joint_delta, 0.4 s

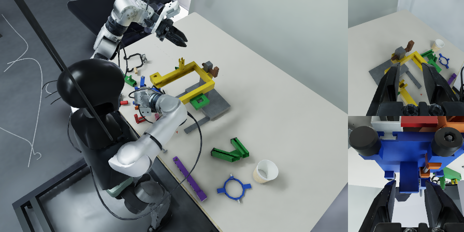R joints -109 -9 101 3 -52 -5 40, 260 164 73, 45 53 -72, -76 65 0, 39. L joints -117 52 -37 39 -56 82 -45, 370 65 345, 49 -72 -49, -73 -65 22, 30. Camera -35 -357 824, 34 40 -85, 76 -65 0

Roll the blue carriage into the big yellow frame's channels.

R508512505517494505498461 L500500500500500500500501
